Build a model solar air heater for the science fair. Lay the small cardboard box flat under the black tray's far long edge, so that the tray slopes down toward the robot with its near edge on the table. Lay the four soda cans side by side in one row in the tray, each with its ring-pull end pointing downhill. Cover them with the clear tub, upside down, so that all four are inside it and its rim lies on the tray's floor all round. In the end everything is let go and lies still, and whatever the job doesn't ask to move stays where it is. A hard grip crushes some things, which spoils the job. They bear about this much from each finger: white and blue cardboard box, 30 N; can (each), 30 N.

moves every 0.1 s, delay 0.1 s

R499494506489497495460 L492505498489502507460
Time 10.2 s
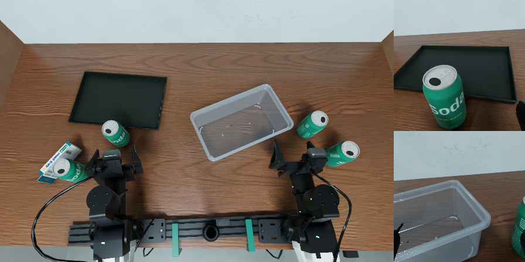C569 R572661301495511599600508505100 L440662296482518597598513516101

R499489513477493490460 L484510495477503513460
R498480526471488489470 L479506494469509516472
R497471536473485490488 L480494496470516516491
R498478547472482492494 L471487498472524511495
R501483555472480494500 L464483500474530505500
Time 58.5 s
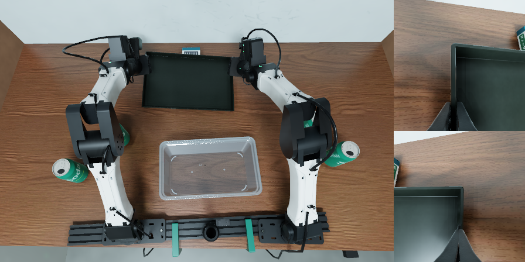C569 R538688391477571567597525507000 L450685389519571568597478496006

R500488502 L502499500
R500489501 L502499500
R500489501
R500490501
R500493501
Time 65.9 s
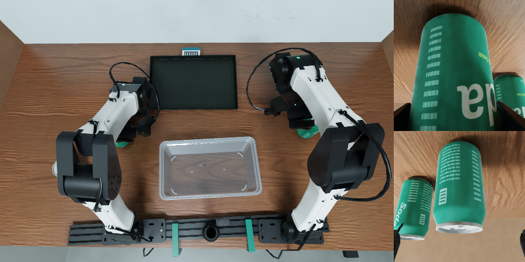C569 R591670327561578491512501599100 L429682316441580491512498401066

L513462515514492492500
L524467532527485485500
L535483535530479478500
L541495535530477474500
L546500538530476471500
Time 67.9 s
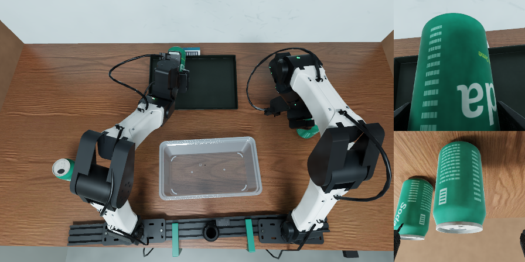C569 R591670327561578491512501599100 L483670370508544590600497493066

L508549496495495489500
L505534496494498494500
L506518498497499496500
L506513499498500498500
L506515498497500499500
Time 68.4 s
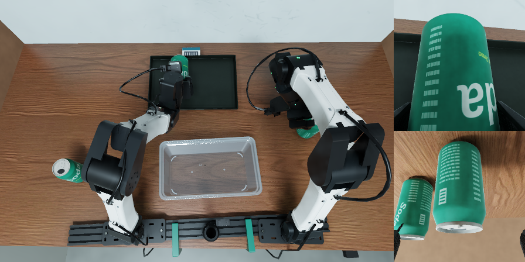C569 R591670327561578491512501599100 L483679370507544589599489498066

L506516498497501499500
L505514498497501499500
L504510499
L503504499
L503502500
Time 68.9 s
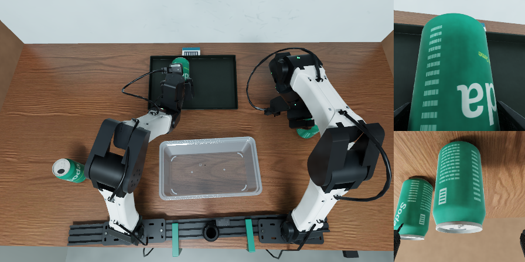C569 R591670327561578491512501599100 L484682369507547588599488498066

L502500500
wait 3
R510513498500500500495 L504508500
R521527497501500500495 L508516499
R527535492498499500492 L507521498
R526531488495498500492 L504522497
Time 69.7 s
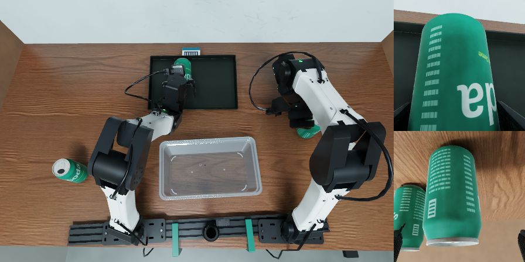C569 R596678327560579492516498599094 L487686369509546588599487497066

R518520490496496499492 L500514499
R513514492497496499493 L499508500
R507506493497496499492 L498504500499499501514
R505501494497497499492 L498502500500499501510
R503499494498497499492 L498501500
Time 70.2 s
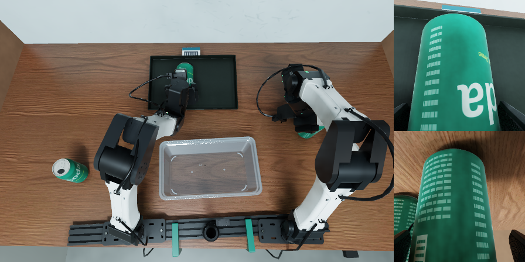C569 R601684326560580491514500599079 L488690369509547588599487497078

R502499495499498499492 L498501500
R502499495499498499492 L498501500
R502498495499498498492 L498501500
R501497496500499498492 L498501499
R501495498500499499492
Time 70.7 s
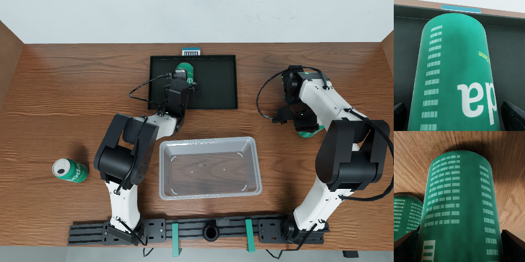C569 R601685325560579490513502599067 L488690369509547588599487497077

R501496499501499499495
R501496500501500499495
R499480501502501500506 L499494498
R497466503 L499488497
R482457517514508508500 L499477495500500500508
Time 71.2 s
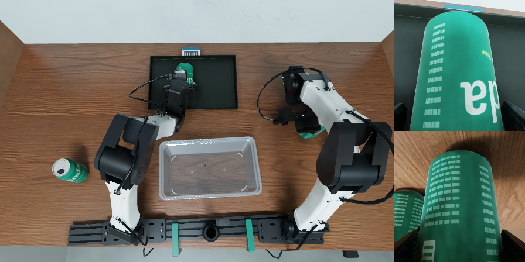C569 R602681323561578488512505599067 L487690368508548588599488498077

R467457532526514514500 L499464494501500499508
R453470535531520521500 L492441496500501502521
R442482534530522526500 L486426499498502505518
R436489531528524531500 L469431497492505512509
R433489531526526533500 L454436497489508516500
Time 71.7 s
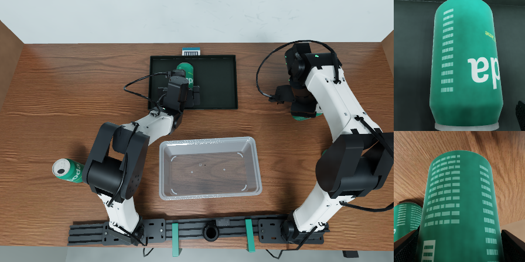C569 R588668335544590506533478592067 L483683361503564577600498498101

R429489533525526535500 L443451485484512518500
R426490537525526536500 L445460477481516517500
R424494539524527537500 L449463468479518514500
R422496540522527537500 L452462465480519512500
R421499541521527536500 L452462462481519510500
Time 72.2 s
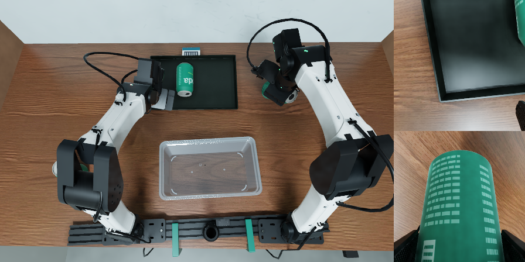C569 R564664350513594531567468567067 L457678344491591542597518482101

R422504541520526536500 L452464460482518510500
R424514537518526536500 L452466458481517510500
R428527530514525535500 L450468456480517511500
R432535523511524535500 L446470457479517513500
R435537519510523535500 L442472456478517515500
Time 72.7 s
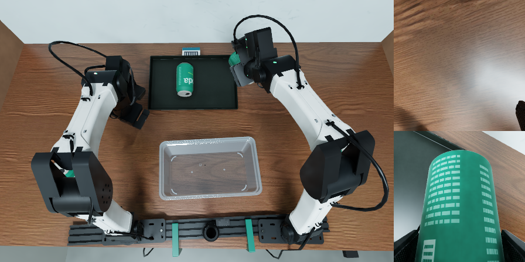C569 R535660368489574566592483534067 L437673321484599503589516457101

R440538511509522536500 L440473456476518516500
R443538506508521536500 L438475455473519517500
R449543498506518537500 L437479454471520515500
R452548493505516537500 L436484452468520513500
R469558490500512528500 L445497457474517509500
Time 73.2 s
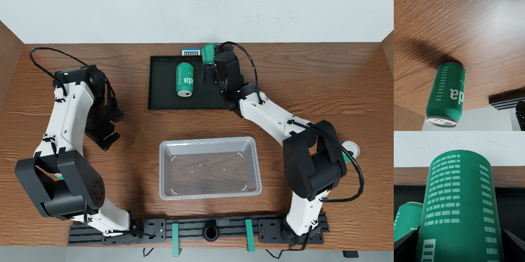C569 R512666373475545586596524516067 L414667301464589471575509435101

R482564491495509518500 L455509460478513506500
R493551494493506510500 L473507474486509503500
R497533497495504505500 L485499486493506501500
R495518498497501504500 L493495495497504501500
R494515498497500502500 L495495496
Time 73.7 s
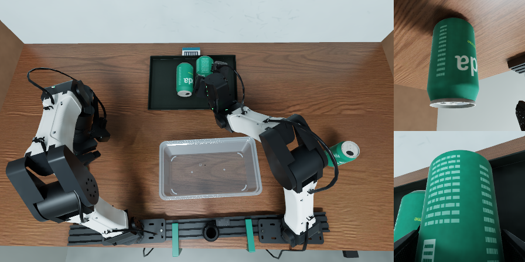C569 R509678371475542587592538508067 L404670292457580459567499426101

R494517497497500501500 L496495496
R494516497497499501500 L497496496
R495515497497499501500 L498496496
R496510498 L499496497
R497505499 L499496498
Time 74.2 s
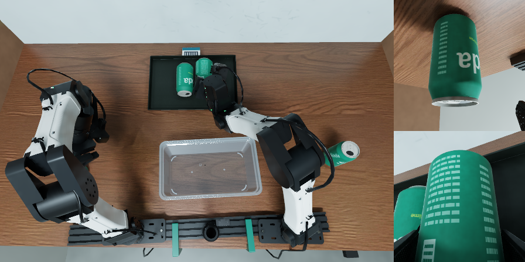C569 R508682370475544586592539506067 L403670291456580459567498425101

R497502499 L500496499
R498501500 L500497499
L500498499
hold
hold
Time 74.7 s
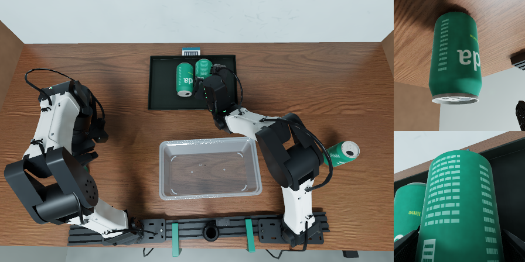C569 R508682370475544586592539506067 L403669291456580460567499426101

hold
hold
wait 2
R500505502501500500500 L492514493500500499495
R500511504503500500500 L484527486500500500495
R499517502 L481533483500500500492
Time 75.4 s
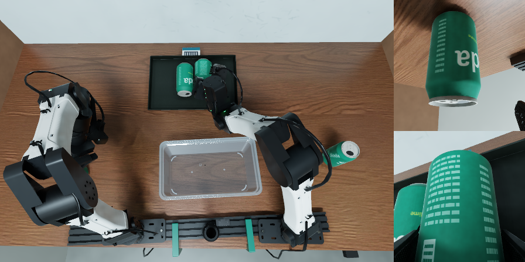C569 R507683371474541587591541508067 L401673288457581460568500427096

R498521499 L483530483498502499492
R498516498 L487521489498502499492
R497509498 L490514492499503500494
R497503499500500499514 L494508498500502500492
R499500500500500499509 L497503500500502500492
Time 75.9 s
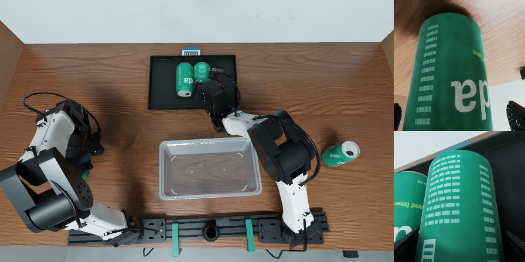C569 R506688371474542587591540508071 L396683282457580458568498426082

L498501503500501500492
L498501503501501501492
L498501504501501501492
L498501503501501501492
L499500503501500500492
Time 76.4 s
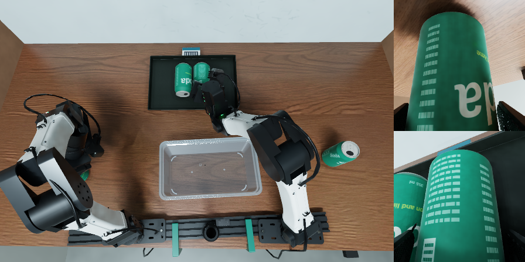C569 R506689371474542587591540508076 L395683283457580459567498426067

L499500502500500500492
L500500502501500500495
L499501502501500500495
R501493499 L501484503502499500506
R502487498 L502467505
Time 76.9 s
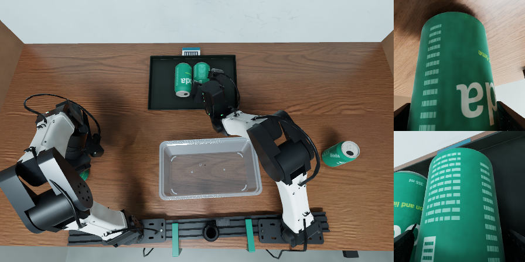C569 R506689371474543586592539508076 L395682282457580458567497425066

R503475495501501500508 L513465525515493496500
R504462494502501501508 L523471548530487494500
R510440497502499497505 L538487560536483488500
R518427499500498493500 L550497563537481482500
R534434500496494485517 L557502566537480477500
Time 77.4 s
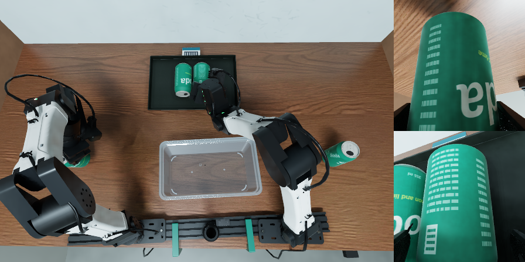C569 R508686367477552582594533506083 L401673294464590474573510433066

R546442502493490480517 L560502569537479474500
R559457495489486477509 L561500572536479473500
R560466487486483477500 L562499573534479472500
R558469477484479479500 L561499573532480473500
R556468472484477482500 L560500572530481473500
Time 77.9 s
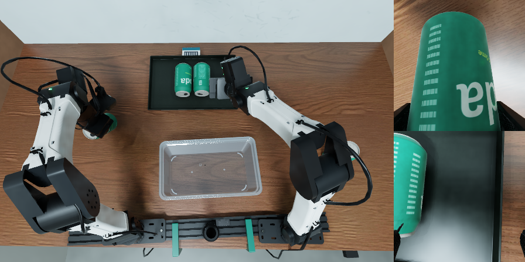C569 R533678359492582557599500514100 L421674324489597521590518460066

R555467467484477484500 L560504568527482472500
R555467465485477485500 L561511561523483471500
R554469463485477485500 L563518554521484469500
R556472462485478485500 L564519551520484469500
R558475462485478484500 L566517542519485466500
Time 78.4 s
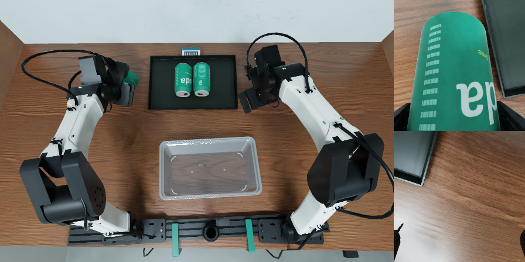C569 R558674340504598521590487542100 L440671356505575565598507484066

R561476462484479482500 L566517536518487465500
R565477463483478479500 L566522524516490463500
R568478464482478477500 L566528517514493461500
R569478463480477477500 L550544504505497469500
R570477462478476477500 L533556496497499477500
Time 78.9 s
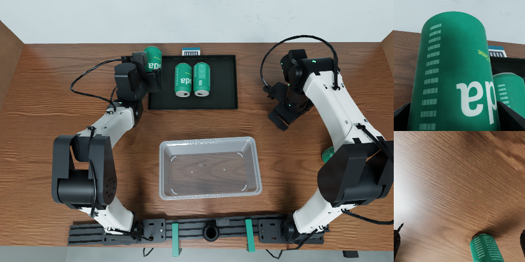C569 R582671322526596492572486568100 L463671371519539590596473491066

R570479460475476478500 L518547493493500486500
R570482456472476480500 L511531494493501492500
R561495459476481485500 L509515496495502495500
R553505464481485489500 L509511497497503496500
R533503476489490493500 L509511497497503497500
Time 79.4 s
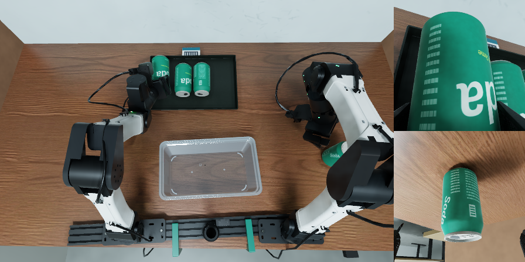C569 R607671307550582471551500586100 L465680370520541589593464495066

R518496485494493496500 L509511497497503497500
R508492493499496497500 L508511497497503497500
R505492495502498498500 L507509498498502498500
R504494494 L505504499
R503494494 L503501499
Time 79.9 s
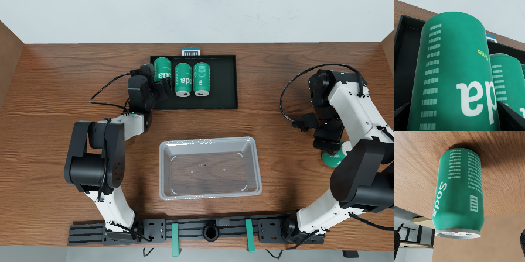C569 R610671305554579471545503589100 L467683369523542588592461494066

R503495495
R502498497
R501500498
hold
hold
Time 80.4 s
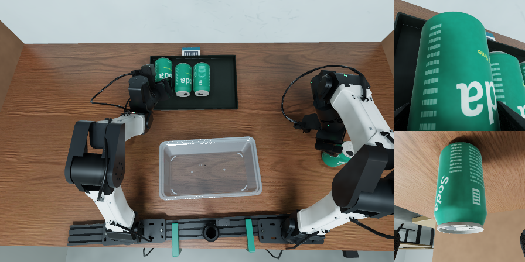C569 R611670303555579471545502589100 L468683369524542588592461494066

hold
R510513495500501500495 L500508500499500500500
R520528491500501500495 L501515499498501500500
R523533486498500500492 L503521498
R521530485496498501492 L504521498
R514520489496497501492 L505514499
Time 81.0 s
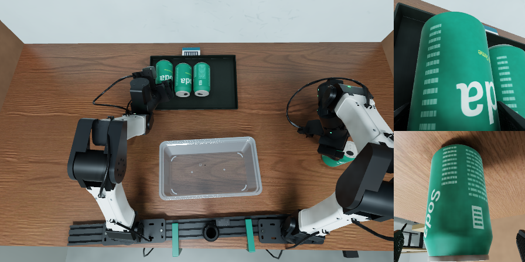C569 R618680300554579472548499588090 L468688369524543587592461494066

R511514492497497501493 L504509499
R505507496498497500492 L502504500500500500514
R502503498498498500492 L500502500500499500510
R500500500499499500492 L499503500
R500499501499499500492 L499503500
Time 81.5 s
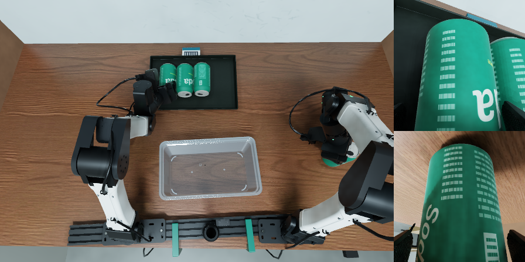C569 R621684298554579471546501589076 L470689369525543587592461493077

R500500501499499500492 L498503500
R500500502500499500492 L498502500
R500500502500500500492
R499500501500500500492
R500500502500500500495
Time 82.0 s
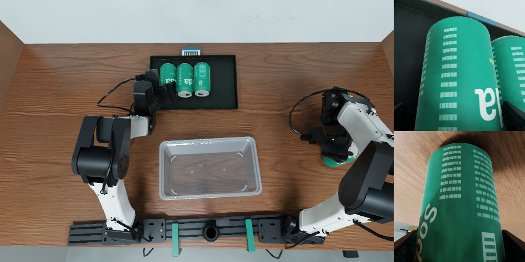C569 R621684298554579471546501589067 L470690369525543587592460493077

R500500502500500500495
R499484503501500500506 L498495499
R498468505502501501500 L497489497
R484465522514506505500 L496478494500500501508
R471470539527512508500 L495464494502500500508
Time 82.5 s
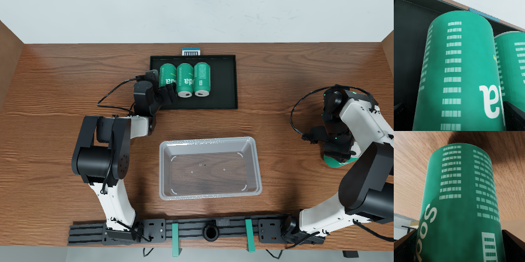C569 R621677299553579470546502589067 L470692367525547585592461495080

R454485548534517515500 L491440498502505502500
R444496548534520520500 L487426501501510504500
R436502548533522525500 L474427501501523504495
R432502550533523528500 L465429499502534503495
R429501553531523530500 L462438482506543497492
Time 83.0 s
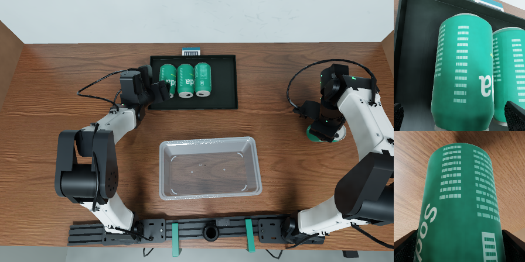C569 R602674318534594498564479574067 L460681361533564570592461492080

R428499553529522531500 L468441469512549492492
R428498554527522531500 L486460454516550491492
R428500553525521530500 L500479447520549493492
R430502552522521530500 L514504442519546496492
R431506549520520529500 L519515444520542498492
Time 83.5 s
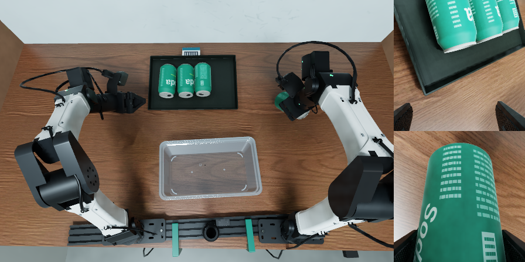C569 R578671342507594535585476547067 L451677338570562536571448453065

R432511545518520529500 L521520442519538499492
R433514541517519529500 L522525436514536499492
R433518534515519530500 L522523434512535499492
R434519531515519531500 L521522433511535499492
R435518524514518533500 L520519430510536498492
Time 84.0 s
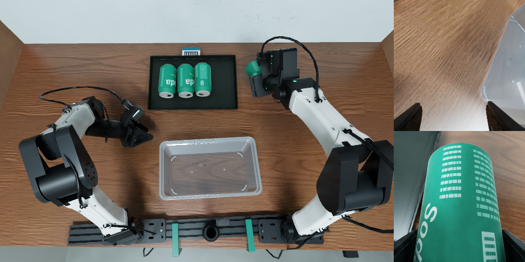C569 R554669362490575566596491525067 L460686313581558508544448427051

R437519518513517534500 L520517427509537496492
R441525510510515535500 L516512433508534494494
R444531504508513536500 L512507441507531493500
R463544497502509527500 L506503465508521495500
R480554494496507518500 L503500483507512497500
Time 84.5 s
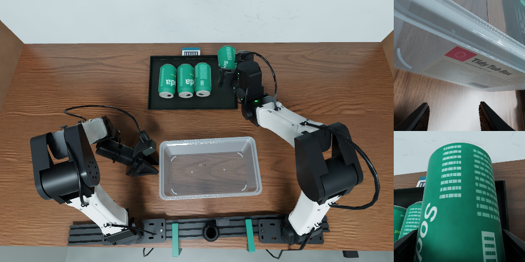C569 R526671371473541587594531514067 L468693284581552473505448415041

R495544494494505509500 L501498495506506498500
R500529495494503505500 L501497498504503498500
R499515496496501503500 L501497500503502498500
R498511497498501503500 L501496500502501498500
R498511497498500502500 L501496500
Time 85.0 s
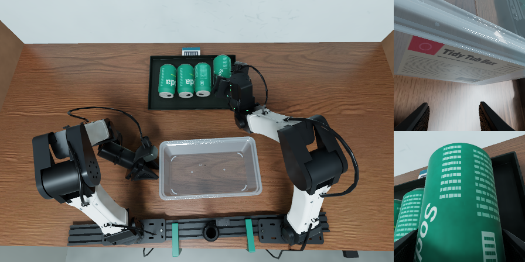C569 R525679371474543587592538509067 L468693282580553471501451413041

R498512496497500501500 L501497501
R498513496497500501500 L501498501
R498510497 L501498502
R498506498 L501498502
R498501499 L500498502
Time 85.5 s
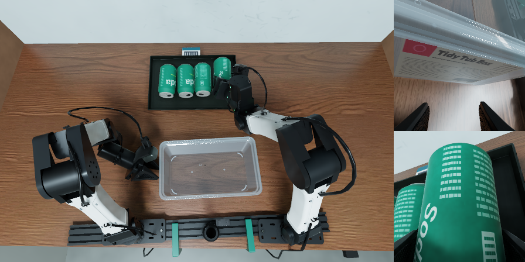C569 R525682370474544586592540507067 L468693282580552470499451413041

R498499500 L500498502
L500499502
L500499502
L500499502
hold
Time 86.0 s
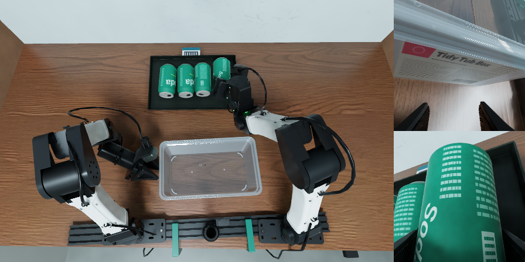C569 R525682370474544586591540507067 L468692282580552471499451413041

hold
R499508499
R499516498
R498522497
R498523497
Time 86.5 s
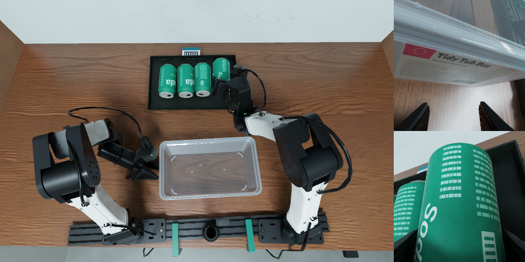C569 R524686370474543586591540508067 L468692282581552471500451413041

R497514499
R498507500
R499501500500500499514
R501500501500501499509
hold
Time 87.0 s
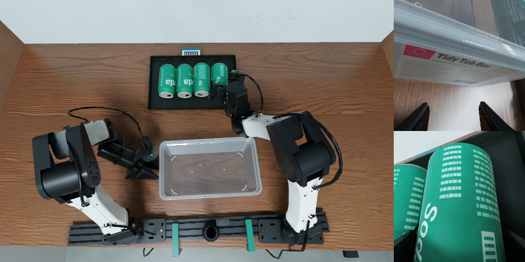C569 R523689369473544586591540508075 L468692282581552471500451413041

hold
hold
hold
hold
R501494499
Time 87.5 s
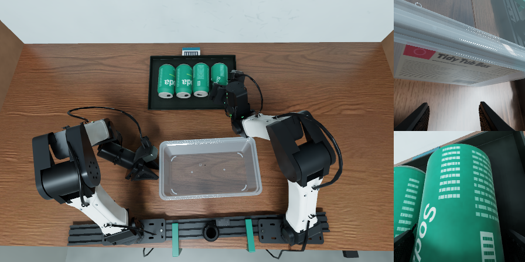C569 R524689369474544586592539508076 L468692282580552471500452413041

R502488498
R502476496501500501508
R503462494503499501508
R507440500503497499492
R511427506501494496492
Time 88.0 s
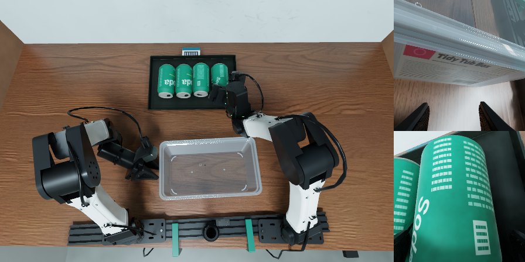C569 R525689367475550583593537505081 L468692282580552471500452413041

R525426515499484491492
R539426522498475488492
R551431514498468489492
R551433503499461492492
R544436486501457498492
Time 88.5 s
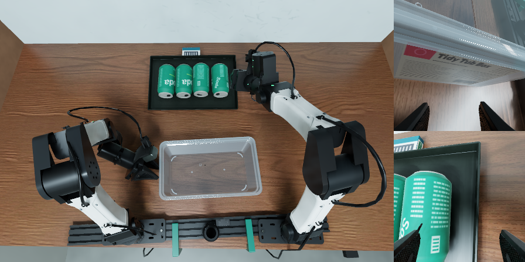C569 R543675369472571565596525515065 L468692282580552471500452412041

R540437476505454502492
R529457460506453505492
R520474452508452506492
R506495446509453507492
R499507448511456508492
